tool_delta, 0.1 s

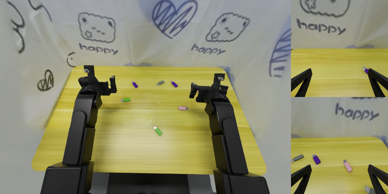R 273 452 325, 5 39 92, 100 -1 -5, 99. L -196 426 350, 4 33 94, 100 -1 -3, 99. Base. Camera 593, 0 87 50, 100 0 0

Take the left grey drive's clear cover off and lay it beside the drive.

B510503499
